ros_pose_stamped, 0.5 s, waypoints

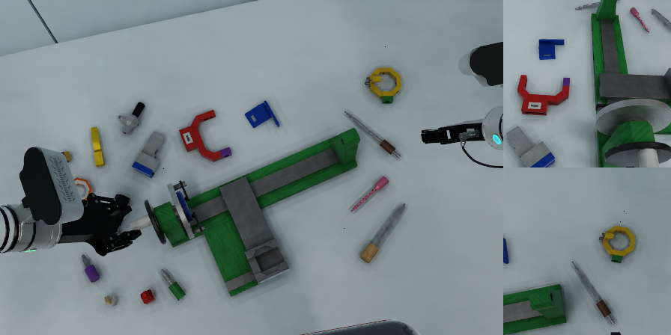R 329 -315 184, 33 9 -94, -3 -99 -10, 62. L 329 184 142, 3 -58 -82, -98 -17 8, 34. Camera 112 49 1063, 26 -7 -96, -26 -97 0
right_pose: {position: {x: 0.3286, y: -0.3153, z: 0.1838}, orientation: {x: -0.985, y: 0.023, z: -0.167, w: 0.048}}
right_gripper: {position: 0.0620}
left_pose: {position: {x: 0.3291, y: 0.1841, z: 0.1416}, orientation: {x: 0.736, y: -0.605, z: 0.204, w: 0.224}}
left_gripper: {position: 0.0341}

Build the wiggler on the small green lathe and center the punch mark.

right_pose: {position: {x: 0.3285, y: -0.3152, z: 0.1840}, orientation: {x: -0.985, y: 0.023, z: -0.167, w: 0.048}}
left_pose: {position: {x: 0.3302, y: 0.1694, z: 0.1189}, orientation: {x: 0.735, y: -0.607, z: 0.202, w: 0.224}}
left_gripper: {position: 0.0335}
